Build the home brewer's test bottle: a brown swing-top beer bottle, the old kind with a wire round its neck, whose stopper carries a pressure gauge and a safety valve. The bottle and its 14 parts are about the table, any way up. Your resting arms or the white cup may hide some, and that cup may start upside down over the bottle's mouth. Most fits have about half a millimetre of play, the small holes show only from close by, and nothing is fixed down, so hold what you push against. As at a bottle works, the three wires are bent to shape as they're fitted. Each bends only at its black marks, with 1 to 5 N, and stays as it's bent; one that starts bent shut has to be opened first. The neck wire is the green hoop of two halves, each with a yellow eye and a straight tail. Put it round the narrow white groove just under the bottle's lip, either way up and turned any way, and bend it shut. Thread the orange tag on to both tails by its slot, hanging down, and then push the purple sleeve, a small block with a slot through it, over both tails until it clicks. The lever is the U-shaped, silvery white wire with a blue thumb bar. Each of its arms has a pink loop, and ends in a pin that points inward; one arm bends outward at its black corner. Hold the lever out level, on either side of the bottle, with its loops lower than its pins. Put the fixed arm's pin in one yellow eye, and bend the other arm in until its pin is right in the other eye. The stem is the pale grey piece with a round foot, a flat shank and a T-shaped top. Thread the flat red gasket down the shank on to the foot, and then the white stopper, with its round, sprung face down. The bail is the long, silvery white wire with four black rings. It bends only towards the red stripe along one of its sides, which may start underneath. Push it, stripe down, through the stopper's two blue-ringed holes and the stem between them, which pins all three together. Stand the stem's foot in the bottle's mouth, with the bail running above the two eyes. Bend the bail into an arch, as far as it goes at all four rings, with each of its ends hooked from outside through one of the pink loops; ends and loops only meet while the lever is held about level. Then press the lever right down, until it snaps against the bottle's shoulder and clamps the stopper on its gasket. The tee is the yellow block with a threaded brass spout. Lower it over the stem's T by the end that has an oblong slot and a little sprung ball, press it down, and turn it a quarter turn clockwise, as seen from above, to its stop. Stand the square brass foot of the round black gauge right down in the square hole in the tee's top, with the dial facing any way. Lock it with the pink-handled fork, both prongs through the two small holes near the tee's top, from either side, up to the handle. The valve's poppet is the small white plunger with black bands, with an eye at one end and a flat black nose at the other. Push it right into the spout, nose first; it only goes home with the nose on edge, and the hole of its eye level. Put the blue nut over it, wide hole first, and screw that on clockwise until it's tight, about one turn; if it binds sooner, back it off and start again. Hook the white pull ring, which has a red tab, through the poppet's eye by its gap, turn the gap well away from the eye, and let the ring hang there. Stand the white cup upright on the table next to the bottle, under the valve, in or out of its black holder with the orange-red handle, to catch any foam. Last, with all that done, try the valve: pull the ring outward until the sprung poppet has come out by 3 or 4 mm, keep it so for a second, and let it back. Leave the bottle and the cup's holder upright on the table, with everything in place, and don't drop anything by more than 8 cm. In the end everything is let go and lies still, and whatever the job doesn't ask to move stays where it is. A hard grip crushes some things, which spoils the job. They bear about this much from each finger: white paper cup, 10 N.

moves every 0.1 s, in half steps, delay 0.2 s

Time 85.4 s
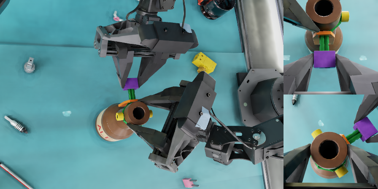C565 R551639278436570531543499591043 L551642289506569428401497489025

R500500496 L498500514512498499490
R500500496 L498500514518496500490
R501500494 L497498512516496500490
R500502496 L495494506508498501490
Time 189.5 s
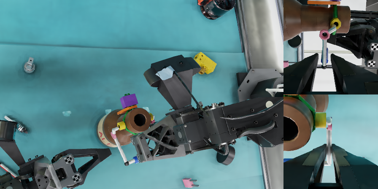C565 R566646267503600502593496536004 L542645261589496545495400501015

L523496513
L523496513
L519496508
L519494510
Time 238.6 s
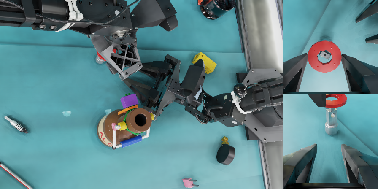C565 R558671308411522540542500591029 L546663315522596515559499419043

L498508498
L498508498
L498508498
L496508496
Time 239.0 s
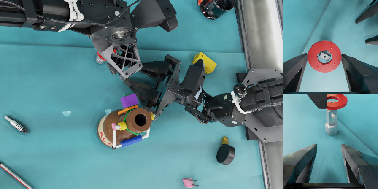C565 R558671308411522540542500591029 L546663315522596515559499419043

L496508496
L496510496
L496510496
L494510495
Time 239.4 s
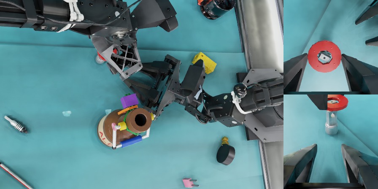C565 R558671308411522540542500591029 L546663315523596515559499419043

L494510495
L494508495
L494508495
L494506495
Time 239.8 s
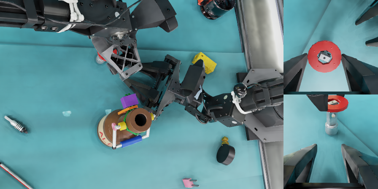C565 R558671308411522540542500591029 L546664315523596515559499419043

L496504496
L496502498
hold
hold
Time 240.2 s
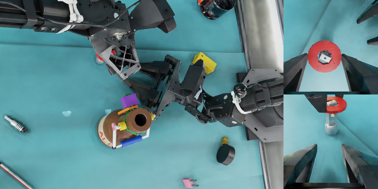C565 R558671308411522540542500591029 L546665315522596515559499419043

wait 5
L502500502
hold
L500506502
L500510502498500502490
L500516500
L500518500
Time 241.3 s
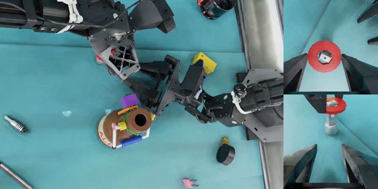C565 R558671308411522540542500591029 L545665315522596515559499419043

L500516500
L500516502
L498520500
L500520500
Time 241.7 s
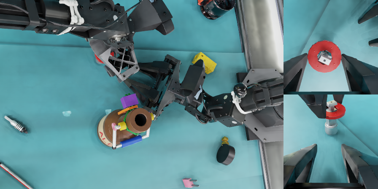C565 R558671308411522540542500591029 L546667315522597514559499419043

L498518500
L498518500
L498518500
L498520500
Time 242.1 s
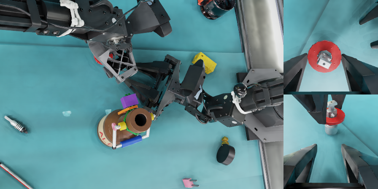C565 R558671308411522540542500591029 L546670315522597514559499419043

L500514502
L500508502
L498506502
L498504502
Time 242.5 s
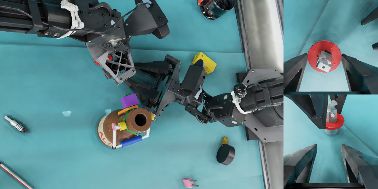C565 R558671308411522540542500591029 L546672315521597514559499419043

L498504502
L498504502
L498504502
hold
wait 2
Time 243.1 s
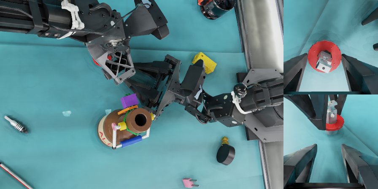C565 R558671308411522540542500591029 L546672315521597514559499419043

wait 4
L500500500500500502514
L500500498500500502509
L500498498500500500507
L502496500
L504496500
L504496500
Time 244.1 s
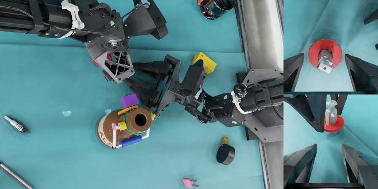C565 R558671308411522540542500591029 L545673315520597514559499419052

hold
hold
hold
L502496498
L502496500
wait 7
L500472500
L500442500
L492420497
L485414494
L474428483498504498500
L465446474496508500500
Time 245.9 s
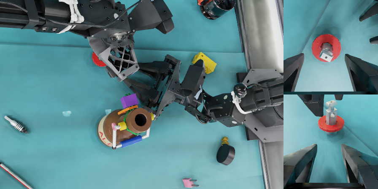C565 R558671308411522540542500591029 L544664315520597514559499419052

L452472444492524499494
L442488419490540499494
L428504386487560495491
L417516360483574492494
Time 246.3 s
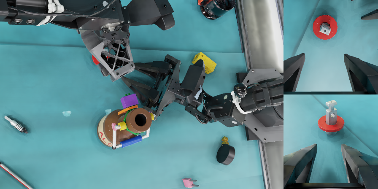C565 R558671308411522540542500591029 L538655310523597510551497414048

L407526355485578488491
L402532361486576484494
L399536376490568481492
L395538388492562481494
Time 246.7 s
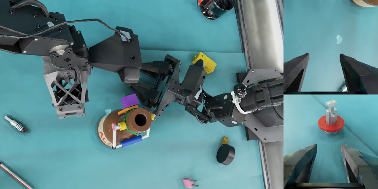C565 R558671308411522540542500591029 L523656285531594488499488401036

L390544402496558481491
L385550411498556482494
L379558427502552480492
L374560434506550481494
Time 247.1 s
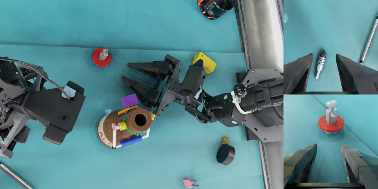C565 R558671308411522540542500591029 L508660269537590476463491408027

L412546458503528490500
L452532479500508502500
L477522493497500508500
L481520494497500510500
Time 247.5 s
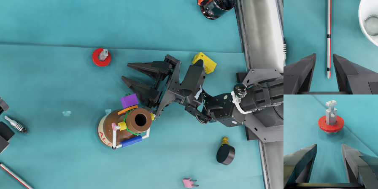C565 R558671308411522540542500591029 L492666260542585470439502421021

L483520494497500510500
L483520494497500510500
L486516497497500508500
L490510497
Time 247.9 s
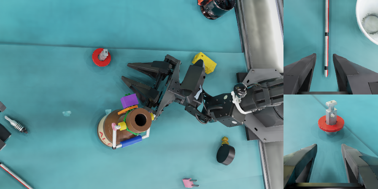C565 R558671308411522540542500591029 L491667259541586469439501420021

L494506499
hold
hold
hold
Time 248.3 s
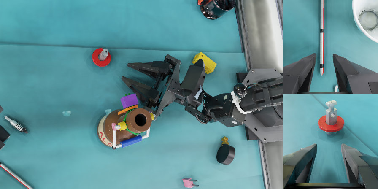C565 R558671308411522540542500591029 L490669259539586468439499421021

hold
L502502502
L506504503
L510504503
L510506505
L513506505
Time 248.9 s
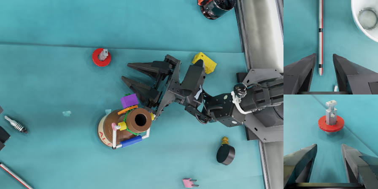C565 R558671308411522540542500591029 L489670259538587468438498421021

L514508503
L516510500
L517514496
L517514494
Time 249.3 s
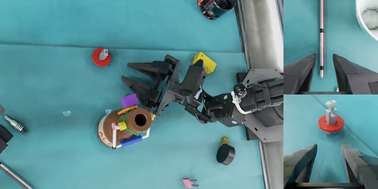C565 R558671308411522540542500591029 L490672259538587468439498421021

L515514492
L513508493
L513508493
L513508493
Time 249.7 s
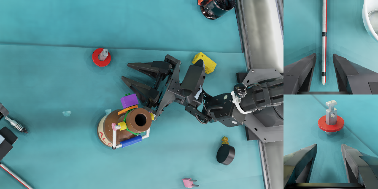C565 R558671308411522540542500591029 L492675258538587469439498420021

L513506495
L511504495
L511502493
L509502495
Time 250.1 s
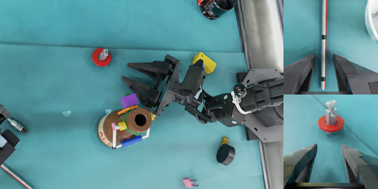C565 R558671308411522540542500591029 L493677258539587469440498420020

L506500497
L502502496
L502502496
hold
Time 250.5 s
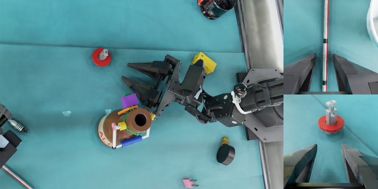C565 R558671308411522540542500591029 L494677258540586469440499420020

hold
hold
L502500498500502500480
L500502498500502500480
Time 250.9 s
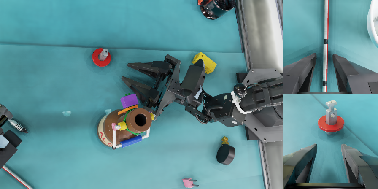C565 R558671308411522540542500591029 L494677257540586469440499420020

L500502498502502500492
L500500500500500500500
L500500500
hold
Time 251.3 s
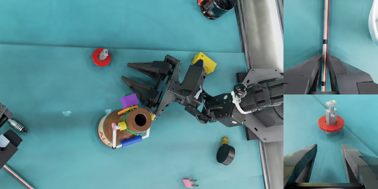C565 R558671308411522540542500591029 L494677258540586469441499420005

hold
hold
hold
hold
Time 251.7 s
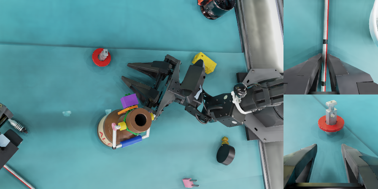C565 R558671308411522540542500591029 L494677258540586469441499419005

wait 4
R473458527495508513500 L500472498500502500496
R450416553489516527500 L502446496
R441394576481524530500 L506412499
R447396583477526528500 L510392503505506494496
R462416588466526518500 L517394508503506492496
R472432594457524509500 L529404509501504492496
